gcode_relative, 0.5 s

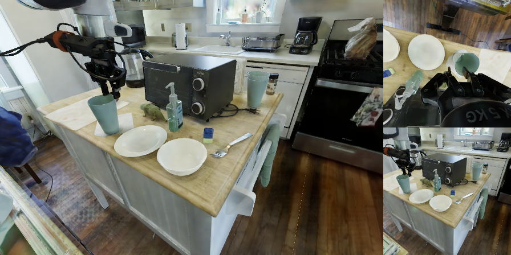R 397 3 155, -3 12 -99, -16 98 12, 42. Camera 98 -504 350, 70 46 -54, 53 -85 -4

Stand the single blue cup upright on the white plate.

G91 G1 X-6.9 Y2.5 Z-24.2 A-0.1 B-0.2 C0.0 S41.7
